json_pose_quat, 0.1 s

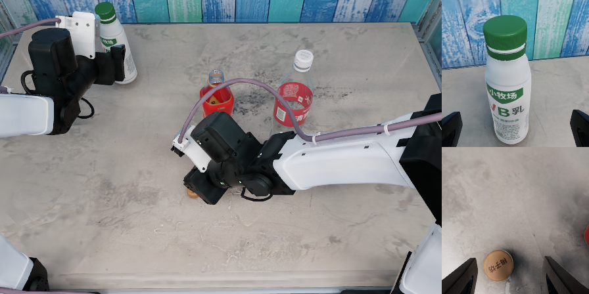R 243 46 58, 37 51 -78, 81 -58 1, 49. L 483 244 169, 95 -13 -29, -13 -99 0, 82. Camera -114 0 700, 55 0 -83, 0 -100 0
{"right": {"position": [0.243, 0.046, 0.058], "rotation": [0.148, -0.838, -0.432, -0.299], "gripper": 0.049}, "left": {"position": [0.483, 0.244, 0.169], "rotation": [0.040, 0.801, -0.053, 0.595], "gripper": 0.082}}

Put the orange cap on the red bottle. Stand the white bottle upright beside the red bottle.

{"right": {"position": [0.236, 0.052, 0.052], "rotation": [0.159, -0.830, -0.446, -0.295]}, "left": {"position": [0.490, 0.249, 0.181], "rotation": [0.038, 0.790, -0.045, 0.610]}}
